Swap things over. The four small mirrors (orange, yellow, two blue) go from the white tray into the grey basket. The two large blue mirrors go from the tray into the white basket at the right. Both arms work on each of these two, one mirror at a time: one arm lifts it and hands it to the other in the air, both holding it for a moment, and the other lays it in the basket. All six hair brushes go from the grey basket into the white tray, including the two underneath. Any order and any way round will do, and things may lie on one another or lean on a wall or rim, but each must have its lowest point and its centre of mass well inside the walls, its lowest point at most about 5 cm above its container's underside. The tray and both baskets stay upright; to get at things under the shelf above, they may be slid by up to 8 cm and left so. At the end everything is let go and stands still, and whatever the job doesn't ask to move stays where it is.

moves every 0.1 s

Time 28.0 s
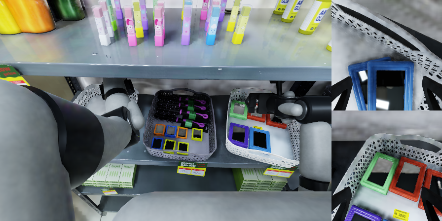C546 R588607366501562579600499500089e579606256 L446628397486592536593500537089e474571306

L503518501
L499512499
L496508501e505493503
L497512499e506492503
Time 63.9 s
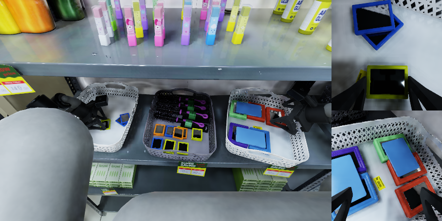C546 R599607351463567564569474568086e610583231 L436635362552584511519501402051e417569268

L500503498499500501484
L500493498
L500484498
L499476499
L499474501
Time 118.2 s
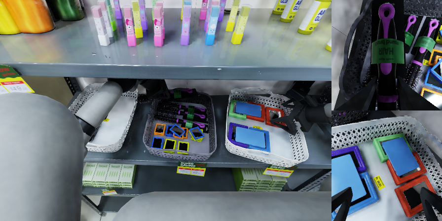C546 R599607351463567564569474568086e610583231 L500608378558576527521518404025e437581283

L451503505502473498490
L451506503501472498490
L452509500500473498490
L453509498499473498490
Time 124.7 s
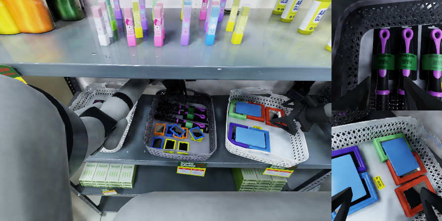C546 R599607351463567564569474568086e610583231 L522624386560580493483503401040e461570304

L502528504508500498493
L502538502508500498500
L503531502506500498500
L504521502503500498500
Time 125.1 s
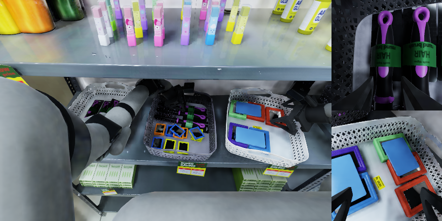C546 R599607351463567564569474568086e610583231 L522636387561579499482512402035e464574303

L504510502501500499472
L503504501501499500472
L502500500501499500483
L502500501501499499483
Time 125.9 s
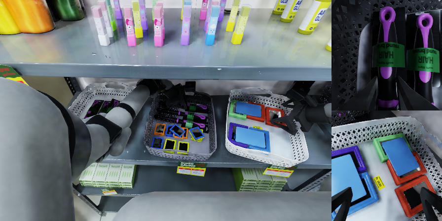C546 R599607351463567564569474568086e610583231 L523632387562578501484514402024e463574302

L498470500
L499482500
L500492500
L501498499
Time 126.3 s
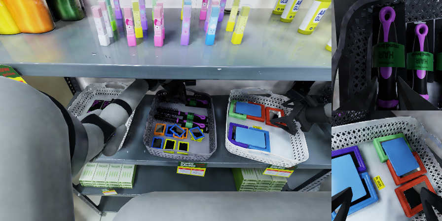C546 R599607351463567564569474568086e610583231 L523626388562578501484515402024e460573302

hold
L500499498
hold
hold
hold
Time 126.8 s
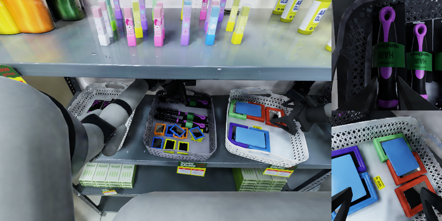C546 R599607351463567564569474568086e610583231 L523626387562579501483514402024e460573302

hold
L499487502501495499490
L497474504501489498490
L488463506503482497490
L478461507503477496490
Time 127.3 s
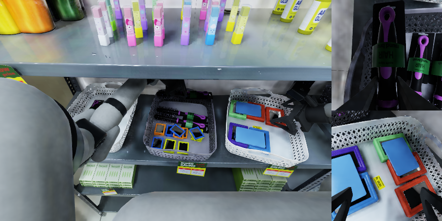C546 R599607351463567564569474568086e610583231 L521614388563576512501515401024e454575298

L461472503503474496490
L448483501502471496490
L436493499502470496490
L435497496502470496490
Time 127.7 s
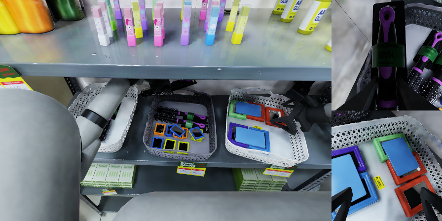C546 R599607351463567564569474568086e610583231 L501606389558572539540516410024e443582288

L435504492500470497490
L437507489499470497490
L439510487497471497490
L442512485496471497490
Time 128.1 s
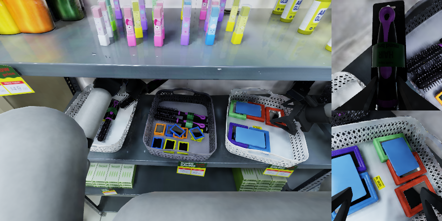C546 R599607351463567564569474568086e610583231 L475608385541571557574511434024e440591277

L446515482495471497490
L450516481494471497490
L457523478492471498490
L460526476491471499490
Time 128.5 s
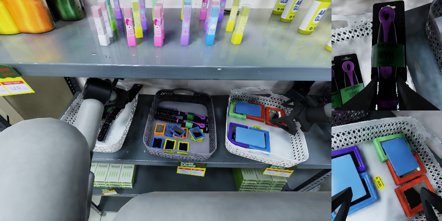C546 R599607351463567564569474568086e610583231 L458615378522576562593504463024e444597271

L473530476492476498490
L480530479492480499490
L490525487495489499490
L494519495498495500490
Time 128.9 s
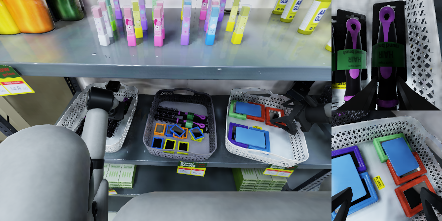C546 R599607351463567564569474568086e610583231 L451627370509582556599498487024e454603267

L493517500500497502490
L495518500
L496511499500499501521
L496504499501499501521
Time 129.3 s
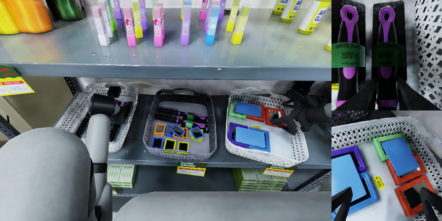C546 R599607351463567564569474568086e610583231 L451633369508583556599498488026e456605266

L495499501501499501518
L495499501
L496499500
L496499500
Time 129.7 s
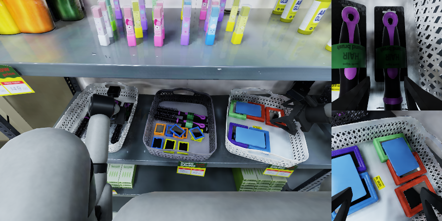C546 R599607351463567564569474568086e610583231 L451633369508582556599498488043e456605266

L496499501
L497499501
hold
hold
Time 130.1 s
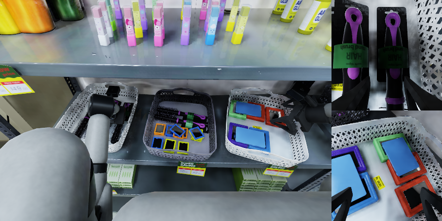C546 R599607351463567564569474568086e610583231 L450632370507582557599499489043e456604266

hold
L499486500
L500473500
L505465505502505500500
L511464512504511499500
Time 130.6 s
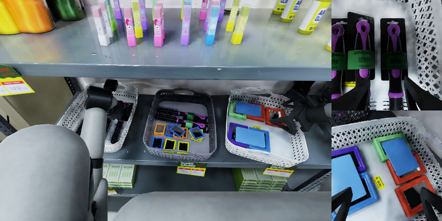C546 R599607351463567564569474568086e610583231 L449624371507581558599500487043e452602268

L520472516504519498500
L528474520505525498500
L533479520504528499500
L535485516502528499500
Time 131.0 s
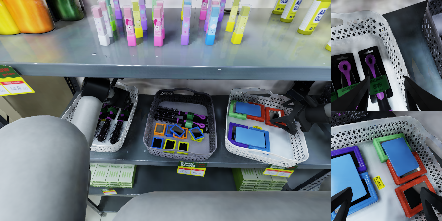C546 R599607351463567564569474568086e610583231 L460615378528577557590500455043e442594273

L539492512500528500500
L540496509499528500500
L542499506498528500500
L541501504497527501500
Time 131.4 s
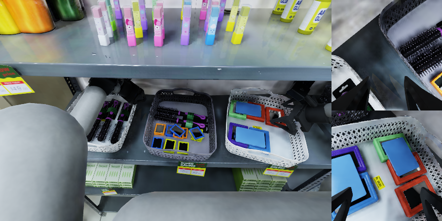C546 R599607351463567564569474568086e610583231 L477615382547578541566500425043e437585279

L542502502497528501500
L542502501498528501500
L540503499499527501500
L543504497499527500500
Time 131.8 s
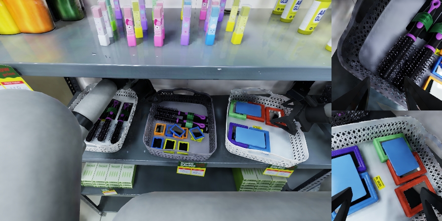C546 R599607351463567564569474568086e610583231 L493618382558579519533499405043e438578288

L545505494499528500500
L544506493499528500500
L544506491500528500500
L544506490500528500500
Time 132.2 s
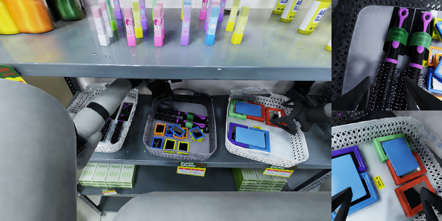C546 R599607351463567564569474568086e610583231 L507621380561580499500499400043e446574295

L538505489500523500500
L531502490500518500500
L517499494500510500500e510490509
L505499497499504500500e502491505
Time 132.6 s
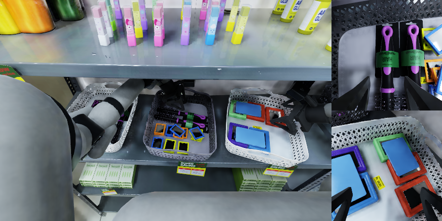C546 R599607351463567564569474568086e610583231 L520624376559579484474500403043e454572301

L500497499
L498499501
hold
L499498500
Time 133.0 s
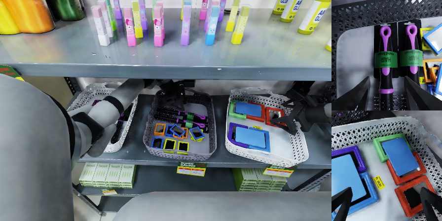C546 R599607351463567564569474568086e610583231 L520624376558580483473499404043e454571301

L500497500
hold
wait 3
L501509499500499500494
L502518499500499500494
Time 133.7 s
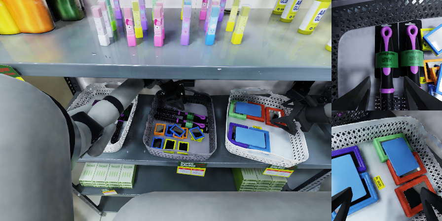C546 R599607351463567564569474568086e610583231 L520624376559579484474499404042e454571301

L503527499500498500493
L505533497
L505527498
L504520500
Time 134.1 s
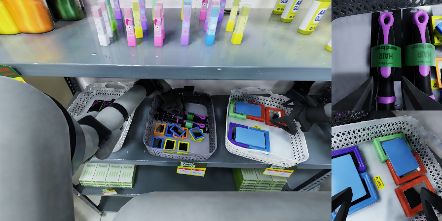C546 R599607351463567564569474568086e610583231 L520634376558580484475499403035e458573301

L503509501501499500471
L503503500501499500471
L502501499500500500483
L501501499500500500483e500496501
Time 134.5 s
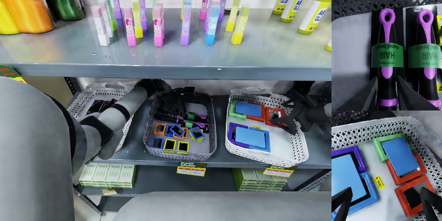C546 R599607351463567564569474568086e610583231 L521636376559579485476500403024e459574301

L501501499500500500483
L501490500
L499479500
L500470500
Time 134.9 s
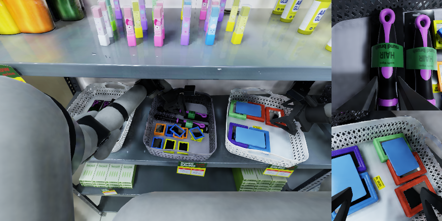C546 R599607351463567564569474568086e610583231 L521632376560579486477500403024e457573301

L500467501
L500480499
L499493498
L499501497
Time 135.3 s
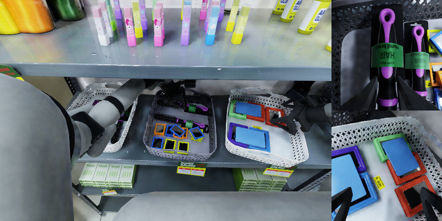C546 R599607351463567564569474568086e610583231 L521625378559579487477502403024e454570301

L500501497
L501501497
L501501497
L500501497
hold
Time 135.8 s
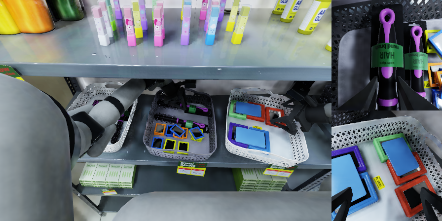C546 R599607351463567564569474568086e610583231 L521625377559579486476501403024e454570301

hold
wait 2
L498488503501495501490
L497477507501491501490
L488467512504485500490
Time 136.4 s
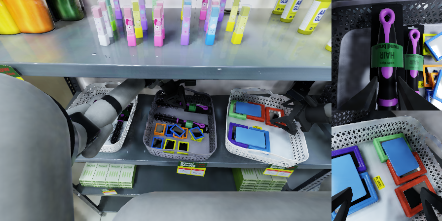C546 R599607351463567564569474568086e610583231 L520621377559580489484499401024e451570300

L479464516505481499490
L461473514505476499490
L448483514505473498490
L437495509503472499490
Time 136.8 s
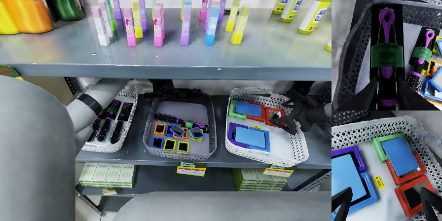C546 R599607351463567564569474568086e610583231 L506610382561578514517505402024e440570293

L434501506502471499490
L433501504502471499490
L433502501502472498490
L432504498502472499490
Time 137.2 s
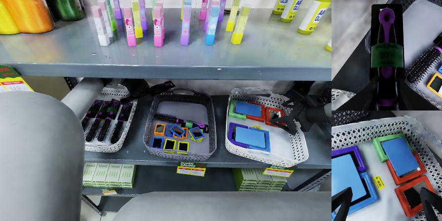C546 R599607351463567564569474568086e610583231 L479609384553576539554506416024e430576282

L432506495501472500490
L434507492500472500490
L434506492500472501490
L435508490499472501490
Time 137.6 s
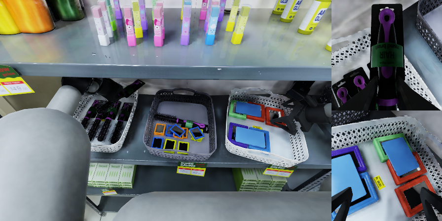C546 R599607351463567564569474568086e610583231 L451611382533576556582506444024e428583272

L436509489499472501490
L439513489497473501490
L441517489496473502490
L451518491496478502490
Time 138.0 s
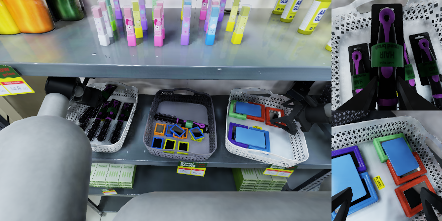C546 R599607351463567564569474568086e610583231 L428616377511579561597506476024e432589269

L462516492497484502490
L480516496498491501490
L488515498499495502490
L495515500
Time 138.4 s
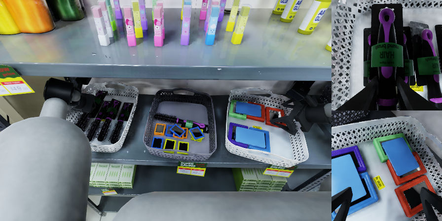C546 R599607351463567564569474568086e610583231 L421622376504581559599505486024e434591269

L495515501
L497510500501499501521
L497504500500499501521
L496499501501499502517
